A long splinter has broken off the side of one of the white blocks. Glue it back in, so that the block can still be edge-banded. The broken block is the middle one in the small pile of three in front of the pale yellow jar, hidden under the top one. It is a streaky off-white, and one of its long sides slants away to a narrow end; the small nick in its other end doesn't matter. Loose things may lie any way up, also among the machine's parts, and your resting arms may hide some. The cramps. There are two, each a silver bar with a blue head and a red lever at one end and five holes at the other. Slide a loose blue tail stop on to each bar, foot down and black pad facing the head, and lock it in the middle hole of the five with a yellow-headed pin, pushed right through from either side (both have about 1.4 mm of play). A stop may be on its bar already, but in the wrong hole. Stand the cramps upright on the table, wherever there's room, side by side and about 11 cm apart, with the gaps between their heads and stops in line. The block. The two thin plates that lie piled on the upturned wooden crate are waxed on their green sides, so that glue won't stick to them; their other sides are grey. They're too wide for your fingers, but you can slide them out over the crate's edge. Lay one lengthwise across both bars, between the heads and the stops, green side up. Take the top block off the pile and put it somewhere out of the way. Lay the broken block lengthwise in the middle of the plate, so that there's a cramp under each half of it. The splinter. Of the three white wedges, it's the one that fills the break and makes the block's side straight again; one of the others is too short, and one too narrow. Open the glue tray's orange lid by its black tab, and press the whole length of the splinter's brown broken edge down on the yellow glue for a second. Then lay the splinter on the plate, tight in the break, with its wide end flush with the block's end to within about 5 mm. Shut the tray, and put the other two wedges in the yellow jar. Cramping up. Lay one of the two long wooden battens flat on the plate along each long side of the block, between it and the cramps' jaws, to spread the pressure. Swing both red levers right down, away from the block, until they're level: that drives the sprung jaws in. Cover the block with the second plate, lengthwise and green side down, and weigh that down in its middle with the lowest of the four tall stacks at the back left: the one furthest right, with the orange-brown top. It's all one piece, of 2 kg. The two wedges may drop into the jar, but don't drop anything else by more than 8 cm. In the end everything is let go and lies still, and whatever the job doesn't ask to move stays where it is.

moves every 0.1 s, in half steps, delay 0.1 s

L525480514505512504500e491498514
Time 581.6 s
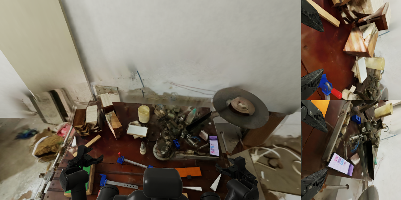C547 R624779360476560576595499531095e585769258 L407779378537559571589500454095e415763262

L583430540514544514500e462488550
L649380554521578529500e431472592
L673366533522596545500e416450616
L655388497516598555500e418434615
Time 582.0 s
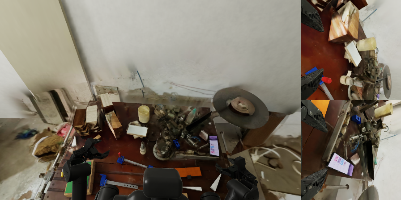C547 R624779360476560576595499531095e585769258 L427764384555560559564516425094e407759272

L605428471509580555500e433432592
L555462474507550539500e457450557
L519484488503520516500e483478523
L504496500
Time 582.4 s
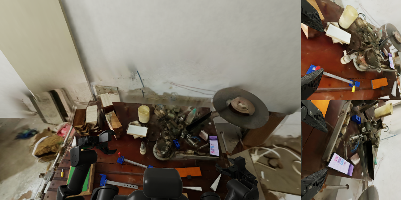C547 R624779360476560576595499531095e585769258 L446752380556575535515533407094e396749288

hold
hold
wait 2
L507510498498504499500e501500503
L527542491490516498500e504502506
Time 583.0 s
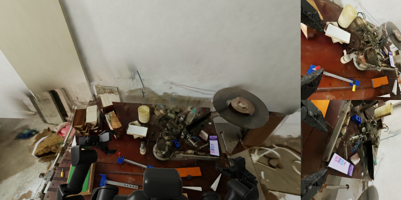C547 R624779360476560576595499531095e585769258 L446752380556575534513533406094e395748289

L553582479480530497500e506504513
L572612463471538493500e508506518
L579626449467542492500e510506519
L575628436467542492500e512506519
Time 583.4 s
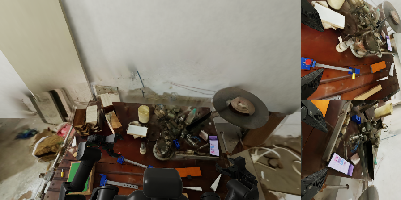C547 R624779360476560576595499531095e585769258 L457769374564576510493519402094e397749291

L563614430469538491500e511506517
L546590436475530493500e508504512
L524556458484518496500e505502508
L510522485494506498500e503500503
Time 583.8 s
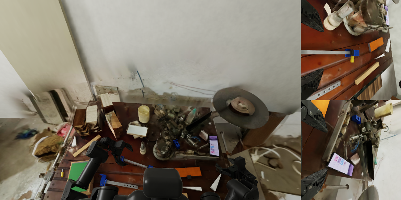C547 R624779360476560576595499531095e585769258 L469789362567571480470501405094e398750293

L501504496
L500498500
hold
hold
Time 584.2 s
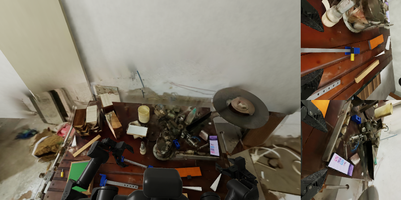C547 R624779360476560576595499531095e585769258 L470791361567571478469500405094e399750294

hold
L512520496500502500460
L524542492500502500460
L528544489498500499460e495494502
L525552479493500502460e491490501
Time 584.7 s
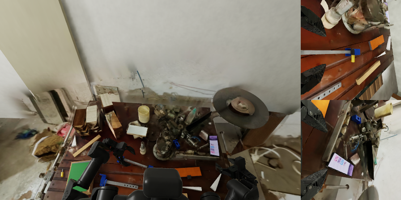C547 R624779360476560576595499531095e585769258 L471791362567572481468504405068e399751294

L500500500500500500500
L500500500500500500510
L499494504500500500519
L499494502500500500517
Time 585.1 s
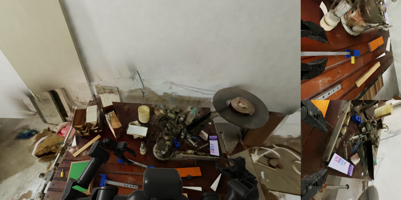C547 R624779360476560576595499531095e585769258 L472791363567571482468506405047e398750295

L499496502500500500507
hold
hold
hold
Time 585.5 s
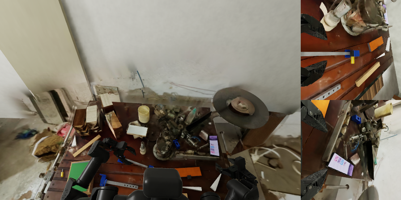C547 R624779360476560576595499531095e585769258 L472790364567571482468506405059e398749295

L504498501501500503500e499496504
L515494501503502510500e493484519
L527492497503506520500e486470537
L526492493504508529500e481456551
L516494491507506533500e478446552
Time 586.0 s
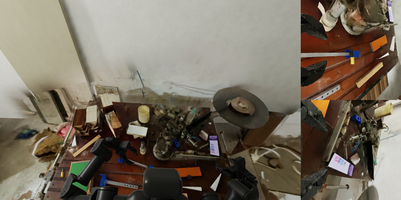C547 R624779360476560576595499531095e585769258 L474789363560578482467503406059e396745299

L500498489509502533500e477442545
L488502487509500533500e478444535
L482504487507500526500e482452525
L486502491504500517500e489470513
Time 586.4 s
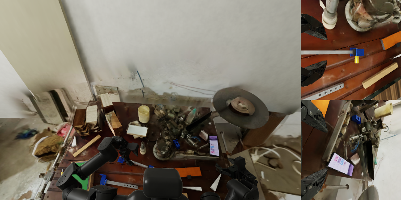C547 R624779360476560576595499531095e585769258 L474790361541590486467500406059e392735307

L493500497503500508500e496488505
hold
hold
hold
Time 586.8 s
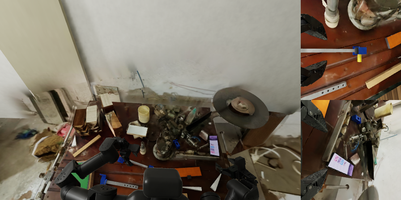C547 R624779360476560576595499531095e585769258 L472790361536593487467500406059e391732308

hold
L506526496500500500474
L513550494500500500474
L513552488496500499479
L510540491496500499492
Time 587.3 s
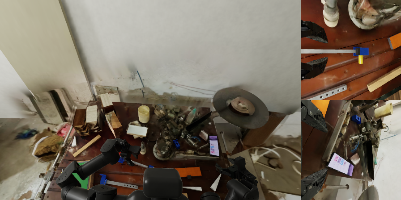C547 R624779360476560576595499531095e585769258 L473795361536593488467501406038e392734308

L506528496
L507522494
L506512496500500500465
L503506497500500500465
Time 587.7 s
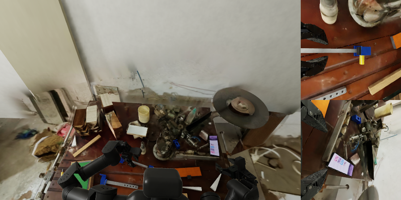C547 R624779360476560576595499531095e585769258 L474800360536593488467500406029e393736307

L503502499500500500475
L503502499500500500488
L503502499500500500488
L503502499498500499488
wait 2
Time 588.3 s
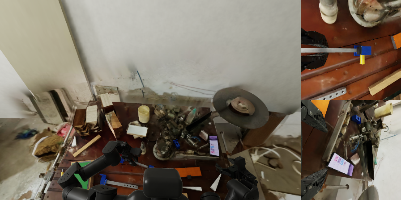C547 R624779360476560576595499531095e585769258 L474800360536593488467500405012e393736307

L503488499
L503474499
L502440501
L502412507
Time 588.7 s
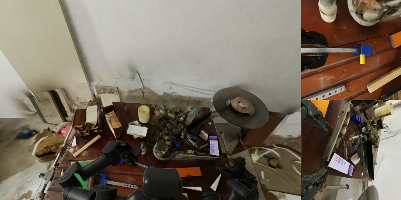C547 R624779360476560576595499531095e585769258 L475798358536592486467498406012e393736308

L501436513
L502474511
L499494504
L499496502
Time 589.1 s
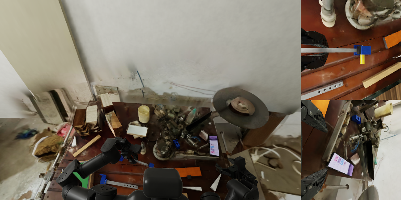C547 R624779360476560576595499531095e585769258 L475788360536592487467499406012e392733310

L501496503
L501496503
L501496503
L501496503
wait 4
L504506501504496501490e501506496
L511522504509484499490e506524485
L520538503514472497490e510542467
L520542499516466497490e514552458
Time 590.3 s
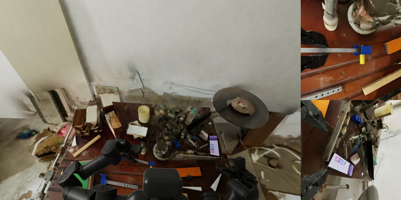C547 R624779360476560576595499531095e585769258 L476790362537593496476506403012e393736308

L513532494515466495490e514548456
L507518492510476495490e509532465
L502510490503490499490e504514484
L504504495
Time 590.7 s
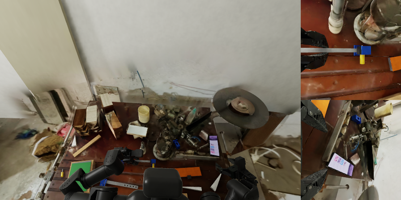C547 R624779360476560576595499531095e585769258 L477795363538592513496515401012e395743301

hold
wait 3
R499498504e502500501
R491492512503496499500e506498500
R481482523506490496500e510496502
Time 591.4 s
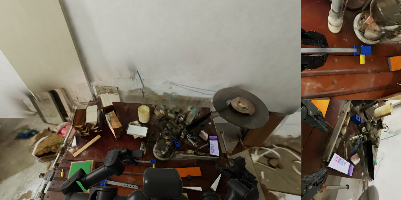C547 R624778361475560576595499532095e586769258 L478796362538592512496515401012e395744301

R472472534509486493500e516496502
R459464546514484492500e522494504
R446456552515480493500e526492504
R431452553515476493500e533488504
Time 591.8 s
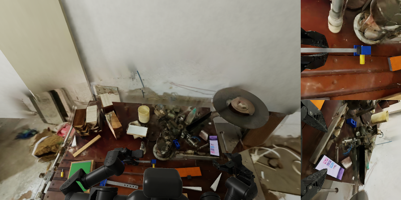C547 R617773369470555578591493540095e589768258 L478796362538592512496515401012e395744301

R417448554518472492500e537486505
R403444553519470494500e538484506
R388444548520468497500e542482507
R374442538520468499500e544478508
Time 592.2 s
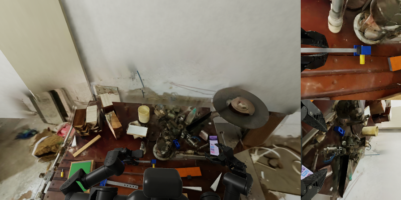C547 R599762380456545578582484556095e596765259 L478796362538592512496515401012e395744301

R364446526518466503500e547476507
R355450511515464506500e548472508
R351456497511466511500e548470509
R349458481508468514500e548468509
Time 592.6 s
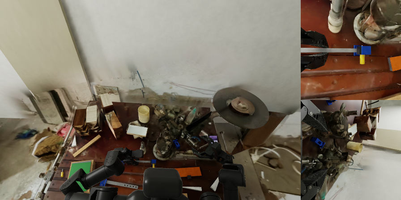C547 R571750384437533570568479571095e605760261 L478796362538592512496515401012e395744301

R351466465504468517500e548464508
R358474453499470519500e548462508
R367484444490474522500e546460509
R377490434484476524500e543458510
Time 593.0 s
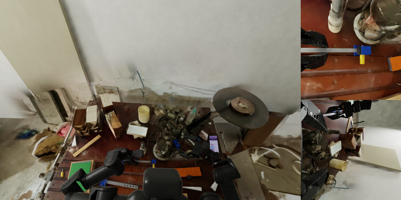C547 R541743377420521556554487583095e614753263 L478796362538592512496515401012e395744301

R392494429481480523500e541458509
R407504429473484522500e540456509
R420512429467488520500e540454509
R435520435463494518500e538452508
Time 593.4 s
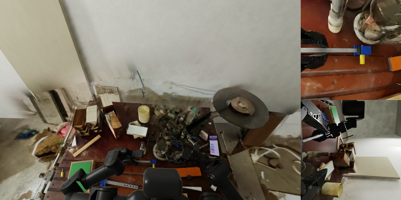C547 R520741364411513543544511589095e622745264 L478796362538592512496515401012e395744301

R447526437460496515500e534454506
R459538440455498511500e529454507
R470542444454502508500e528454506
R479546447456506505500e526456505
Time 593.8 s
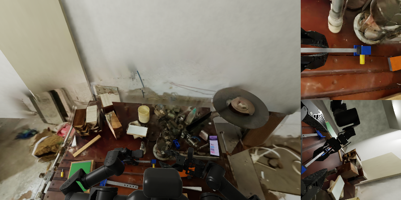C547 R510746352409514538540542581095e629736266 L478796362538592512496515401012e395744301

R487552450455506500500e522458504
R492556452456506498500e519460505
R499554457458508497500e518464504
R503552458462508494500e514466503
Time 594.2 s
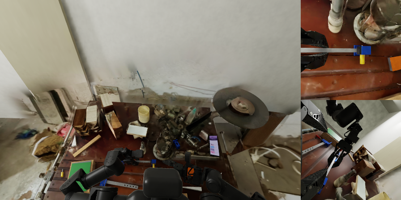C547 R508756343411525537544566561095e633728267 L478796362538592512496515401012e395744301

R506548462466506494500e512470502
R506540466472506494500e510474502
R508532473479506494500e508478501
R505524476484504496500e506484500
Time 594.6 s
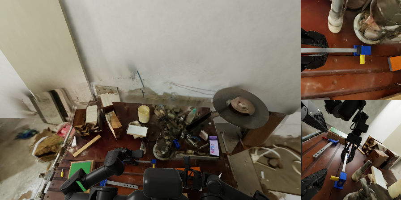C547 R509765337414537535550576543095e635723268 L478796362538592512496515401012e395744301

R503516486490502498500e502492501
R501508492e502496501
hold
hold
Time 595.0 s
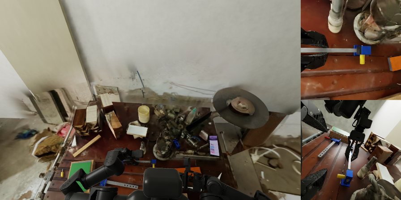C547 R509767334415540534551578537095e635721268 L478796362538592512496515401012e395744301

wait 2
R504510512497504497500e497508503
R510536540490514492500e489530513
R513564567483524487500e479554526
R507582573479526483500e470566544
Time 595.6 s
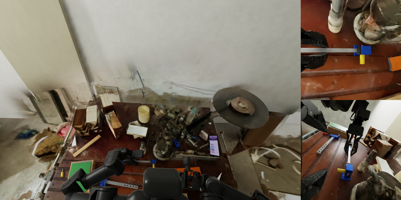C547 R511773339419546537557577529095e634725270 L478796362538592512496515401012e395744301

R496584562475522480500e465566559
R488570543480512480500e465552564
R484540526488504487500e475532548
R491512514e489512524
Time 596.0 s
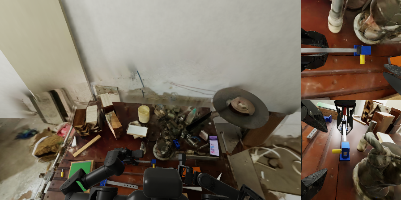C547 R512790349432563538570571508095e628735279 L478796362538592512496515401012e395744301

R496500505
hold
hold
hold
R495506502500500500460
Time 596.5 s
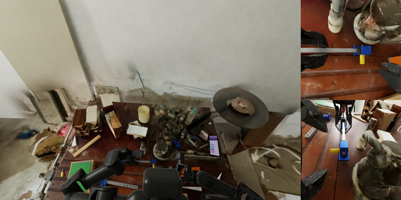C547 R511790350433564538571570508095e627737281 L478796362538592512496515401012e395744301

R490510505500498500460
R492506503500498500460
R493504506502500501461
R492506505502500501477
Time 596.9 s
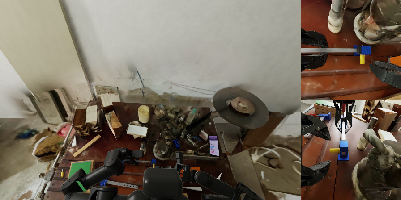C547 R510792350433564537571570508055e626738282 L478796362538592512496515401012e395744301

R490506503500500500486
R490506503500498500495
R492506505
R493506506
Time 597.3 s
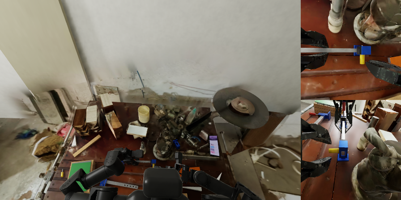C547 R508793351433564537571570509037e625740283 L478796362538592512496515401012e395744301

R494502504
R492504503
R492504503
R492506503
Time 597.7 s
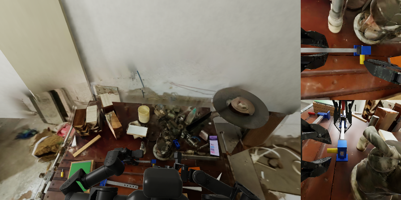C547 R507794352433564537571570509037e623741284 L478796362538592512496515401012e395744301

R494506504
R495504502
R495504502
R494506504
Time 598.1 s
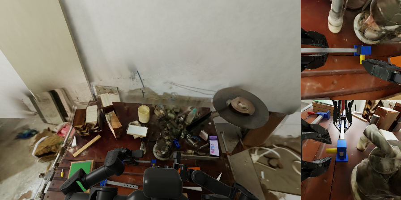C547 R506795352432564537571570509037e622743284 L478796362538592512496515401012e395744301

R494506504
R492506503
R495504502
R497502501500500500463
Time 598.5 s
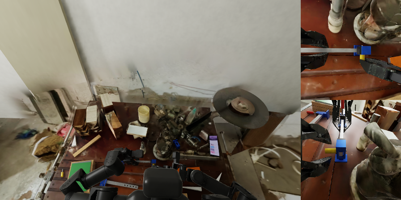C547 R505796353432564537571570509037e621744285 L478796362538592512496515401012e395744301

R499500502500500500463
R499500502500500500473
R500500500500500500486
R500500500500500500486
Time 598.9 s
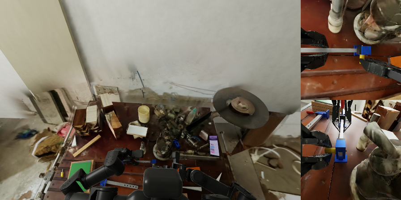C547 R505796353432564537571570509014e621744285 L478796362538592512496515401012e395744301

R500500500500500500486
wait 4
R500502496
R500502489
R499502487
R499502487
R499502487
